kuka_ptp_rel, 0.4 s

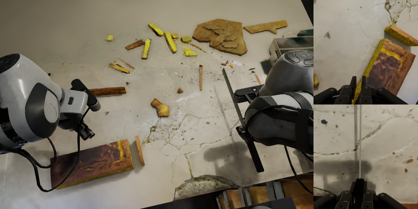R joints -1 -18 -3 -167 -3 136 -3, 279 -326 97, -20 -1 -98, 3 -100 1, 17. L joints -9 -4 0 -149 -17 139 62, 397 203 112, -12 -18 -98, -84 -51 20, 14. Camera 147 21 772, 43 -8 -90, -19 -98 0

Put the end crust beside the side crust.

R: PTP_REL {A1 -0.13, A2 0.07, A3 0.31, A4 0.04, A5 0.18, A6 0.01, A7 -0.01}
R: GRIP(0.4)
L: PTP_REL {A1 -4.74, A2 -3.25, A3 -7.80, A4 -4.61, A5 4.03, A6 6.40, A7 -40.95}
L: GRIP(32.0)
